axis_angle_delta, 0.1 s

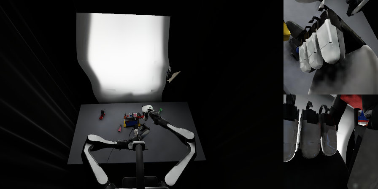R 544 -70 100, -8 53 -84, -99 -13 1, 22, tips 31 98 74, 33 50 79, 25 75 10, 40 75 -2, 55 74 -17. L 460 -22 94, 67 28 -69, 26 -96 -13, 21, tips 35 -96 69, 35 -48 71, 16 -73 11, 30 -72 -4, 44 -72 -18. Camera -43 -9 1192, 62 -3 -79, -2 -100 3

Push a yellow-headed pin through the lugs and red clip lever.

right gripper: 0.0; thumb: 0.0 0.0 0.0; index: 0.0 0.0 0.0; middle: 0.0 0.0 0.0
left position: -0.3 0.0 0.0; rotation: -0.82 0.57 -0.03 0.3; gripper: 0.0; ring: 0.0 0.0 0.0
